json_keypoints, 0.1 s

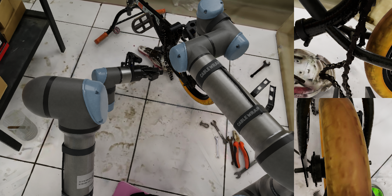R 553 -269 259, 4 -18 -98, 51 -84 18, 45. L 628 -101 102, 36 -86 -37, -75 -50 43, 35. Camera -20 0 1056, 47 -4 -88, -2 -100 3
{"right": {"points": [547.8, -247.0, 377.1, 536.1, -241.5, 253.5, 569.6, -296.1, 265.0]}, "left": {"points": [585.1, 1.8, 147.0, 607.1, -114.9, 114.1, 648.6, -87.1, 90.2]}}

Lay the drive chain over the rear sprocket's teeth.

{"right": {"points": [548.1, -246.9, 377.1, 546.7, -258.2, 257.0, 559.6, -279.3, 261.4]}, "left": {"points": [589.7, 0.9, 143.2, 611.3, -115.7, 110.4, 652.0, -88.4, 85.8]}}
